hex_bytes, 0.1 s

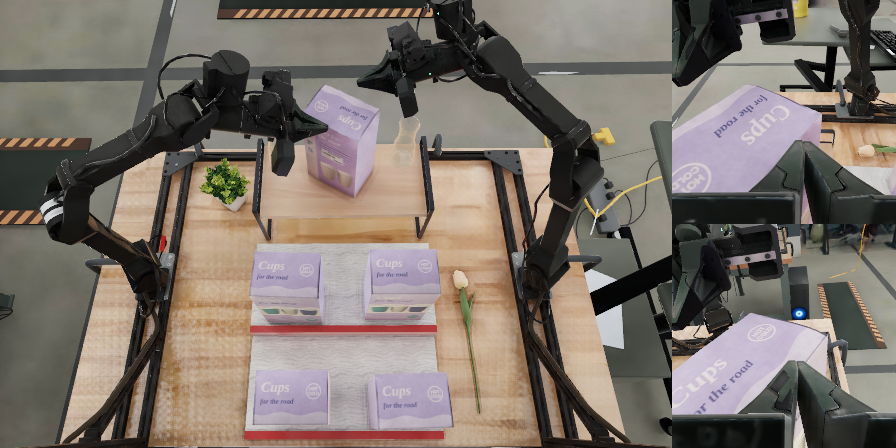R 48 627 581, -95 30 -8, -5 10 99, 0. L -31 634 481, 94 34 9, 8 5 -100, 0. Camera 1023, -1 91 42, 100 1 0

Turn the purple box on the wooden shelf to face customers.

7ED81A80B800800800FFF7F67E77F9800800800FFF
